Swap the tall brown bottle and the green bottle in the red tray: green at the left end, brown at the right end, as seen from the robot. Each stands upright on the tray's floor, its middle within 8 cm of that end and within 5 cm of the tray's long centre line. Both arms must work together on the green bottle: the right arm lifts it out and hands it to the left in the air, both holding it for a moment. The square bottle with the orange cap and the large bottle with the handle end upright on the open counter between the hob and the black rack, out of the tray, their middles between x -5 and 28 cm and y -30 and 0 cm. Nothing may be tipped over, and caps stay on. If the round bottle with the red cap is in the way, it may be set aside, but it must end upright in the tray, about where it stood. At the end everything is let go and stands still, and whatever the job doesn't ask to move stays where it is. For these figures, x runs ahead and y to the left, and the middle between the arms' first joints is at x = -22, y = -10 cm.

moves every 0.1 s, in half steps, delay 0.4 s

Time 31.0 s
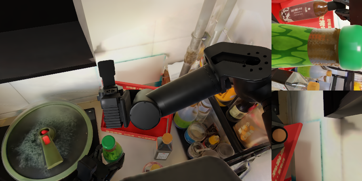C558 R478657346487569572598499518030e564588309 L483678295552535578583500445064e410639181

hold
hold
hold
R507500494
R514500488
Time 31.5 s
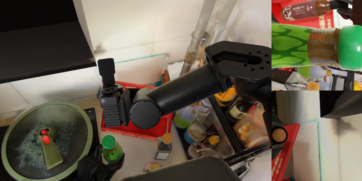C558 R477655346487568572598500518030e565587309 L483678295552535578583500445064e410639181

R528504481500502500490
R538506477
R549508467499504497490 L499500508500492500490
R556506461498506499490e522478499 L497500516500486500490
R557506459e520472498 L501500529500476500490
R558504462501502498490 L498496540500470500490
R561504463501504498490 L502492546501466498490
